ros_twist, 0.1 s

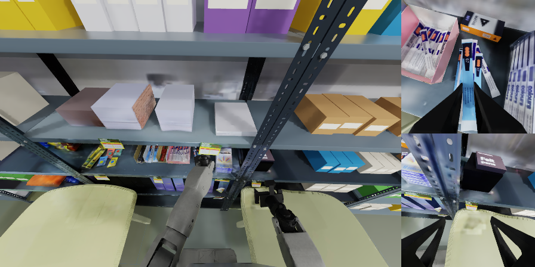R 413 -296 114, 79 -8 -61, 2 -99 16, 89. L 644 52 72, 65 13 -75, 23 -97 3, 21. Base. Camera 157 60 842, 69 -1 -73, 0 -100 1

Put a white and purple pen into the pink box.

right_twist: {linear: {x: 0.000, y: 0.000, z: 0.000}, angular: {x: 0.00, y: 0.00, z: 0.00}}
right_gripper: {position: 0.090}
left_twist: {linear: {x: 0.003, y: -0.012, z: 0.086}, angular: {x: -0.02, y: -0.02, z: -0.01}}
left_gripper: {position: 0.016}
cmd_vel: {linear: {x: 0.000, y: 0.000}, angular: {z: 0.00}}
